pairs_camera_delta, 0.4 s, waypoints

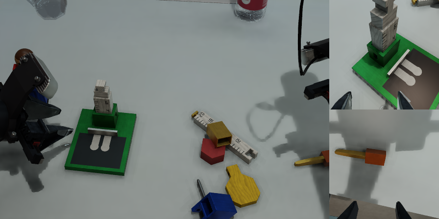R 276 14 659, 11 79 61, 94 -29 20, 39. L -168 19 720, 68 3 73, 54 65 -54, 44. Camera 623, 0 -63 -77

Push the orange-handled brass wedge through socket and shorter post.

R: position x=+15 y=+2 z=+11 rotation rx=+3.2 ry=-46.4 rz=-14.5 grip=+1 | L: position x=+0 y=-1 z=+0 rotation rx=-0.4 ry=-0.2 rz=+0.0 grip=+1
